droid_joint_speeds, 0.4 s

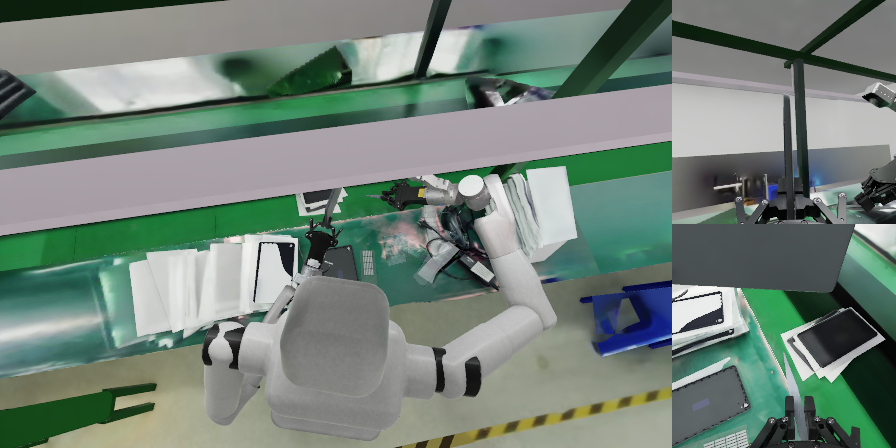R joints 54 51 -47 -93 38 31 62, 464 -102 280, 16 81 -56, 98 -17 2, 10. L joints 31 10 29 -126 17 -23 19, 346 59 335, 85 -20 49, -22 -97 0, 6. Camera -4 13 1210, 36 2 -93, 10 -99 2

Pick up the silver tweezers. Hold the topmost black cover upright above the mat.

[-0.80, 0.75, 0.11, -0.37, 0.23, -0.64, -0.28, 1.00, 0.03, 0.05, -0.04, 0.01, 0.30, 0.10, 0.04, 1.00]
